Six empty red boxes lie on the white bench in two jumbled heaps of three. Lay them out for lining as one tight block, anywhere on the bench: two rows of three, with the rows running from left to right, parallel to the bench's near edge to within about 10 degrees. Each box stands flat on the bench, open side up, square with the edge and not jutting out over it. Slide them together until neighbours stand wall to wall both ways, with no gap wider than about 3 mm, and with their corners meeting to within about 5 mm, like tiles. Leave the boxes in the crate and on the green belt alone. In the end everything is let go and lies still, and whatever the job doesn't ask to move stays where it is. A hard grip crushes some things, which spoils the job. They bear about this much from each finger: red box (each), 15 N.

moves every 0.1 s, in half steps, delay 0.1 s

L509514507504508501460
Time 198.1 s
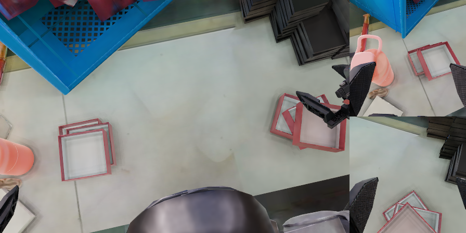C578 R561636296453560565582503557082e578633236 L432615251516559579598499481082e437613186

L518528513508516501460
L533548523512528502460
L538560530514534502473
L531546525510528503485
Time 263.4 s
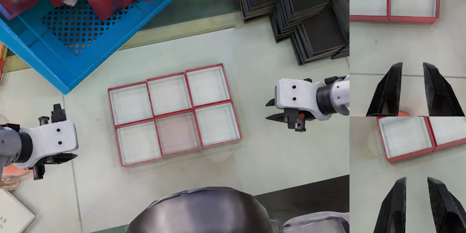C578 R545654285440580504507501600021e586615240 L452652266543590509521499402022e427599217

R521494511500508502500
R513496508500506502500
R511494508e504484499
R513494508502506502500e504484499
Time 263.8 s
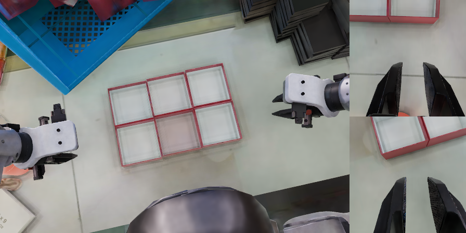C578 R547653286440580505510501600021e587614240 L452652266543590509521499402022e427599217

R513496506499506504500
R513496506499506504500
R511492510502506502500
R505494507
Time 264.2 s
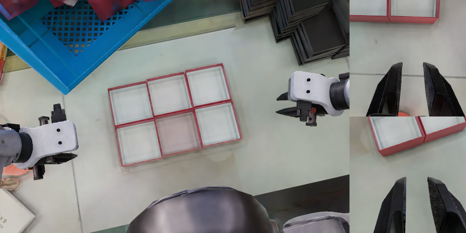C578 R549653287439579507512501599021e587613239 L452652266543590509521499402022e427599217

R503494505
R504496503
R504496501
R502496500
R502496502
R502496502
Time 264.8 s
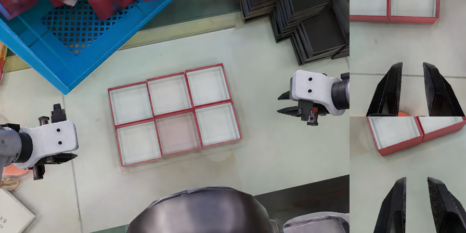C578 R549653287439579507513500599021e587613239 L452652266543590509521499402022e427599217

R502496502
R502496502
R502496502
R502496502
R502496502
R502496502
R502496502
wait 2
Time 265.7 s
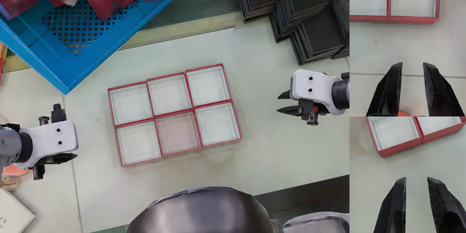C578 R549652288439579508513500599021e587613239 L452652266543590509521499402022e427599217

hold
hold
hold
hold
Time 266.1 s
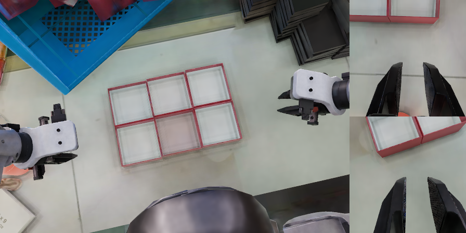C578 R549652288439579508514500599021e587613239 L452652266543590509521499402022e427599217

hold
hold
hold
hold
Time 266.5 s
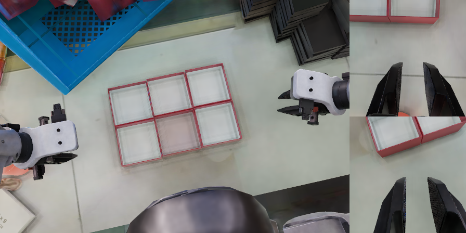C578 R549652288439579508514500599021e587613239 L452652266543590509521499402022e427599217

hold
hold
hold
hold
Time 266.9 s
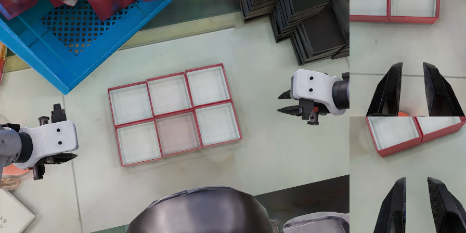C578 R549652288439579508514500599021e587613239 L452652266543590509521499402022e427599217

done
